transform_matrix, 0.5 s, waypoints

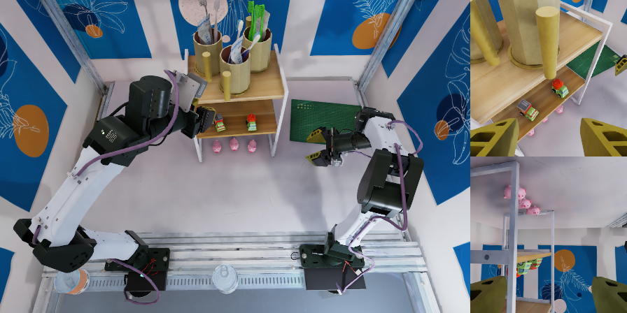R 312 -257 175, 15 83 -54, -98 19 1, 62. L 285 73 425, 69 -55 -47, -62 -79 0, 44. Camera -164 -7 960, 50 0 -87, -2 -100 -1
right matrix: -0.107 -0.982 0.153 0.312 -0.532 0.186 0.826 -0.257 -0.840 0.007 -0.543 0.175; gripper: 0.062
left matrix: 0.370 -0.618 0.694 0.285 -0.287 -0.786 -0.547 0.073 0.884 0.003 -0.468 0.425; gripper: 0.044

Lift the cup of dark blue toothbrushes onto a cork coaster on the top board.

right matrix: -0.109 -0.982 0.152 0.312 -0.533 0.187 0.826 -0.256 -0.839 0.010 -0.544 0.175; gripper: 0.061
left matrix: 0.377 -0.613 0.694 0.285 -0.288 -0.790 -0.542 0.074 0.880 0.005 -0.475 0.423; gripper: 0.045
